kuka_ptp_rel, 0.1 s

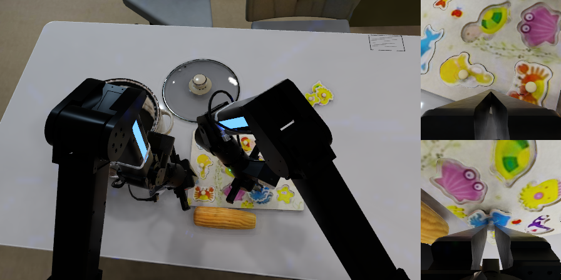R joints 38 151 97 -64 18 161, 281 -77 33, -26 -47 -85, 87 -49 1, 10. L joints -17 135 44 26 24 -124, 315 85 20, 23 -46 -86, -96 -25 -12, 0. Camera -1 0 850, 46 5 -89, -1 -100 -6

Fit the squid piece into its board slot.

R: PTP_REL {A1 0.02, A2 0.05, A3 -0.07, A4 0.11, A5 -0.01, A6 0.01}
R: GRIP(0.0)
L: PTP_REL {A1 -0.11, A2 0.05, A3 0.11, A4 -0.12, A5 -0.29, A6 0.00}
